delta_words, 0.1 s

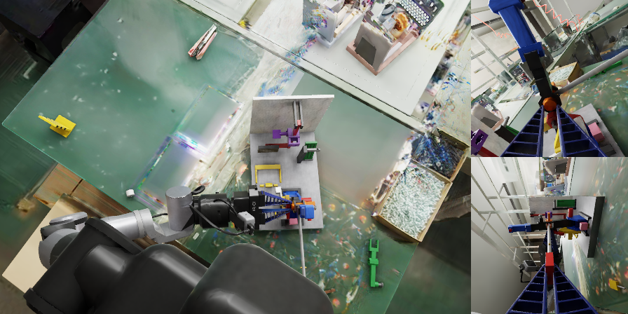R 180 978 -77, -4 -2 100, 0 100 2, 10. L 138 976 150, 100 0 3, 3 55 -84, 20. Camera 1130, 0 96 28, 100 0 0

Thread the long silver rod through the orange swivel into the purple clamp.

R down 1 away 2 tipaway 0 close 10 L right 0 tipaway 0 close 6
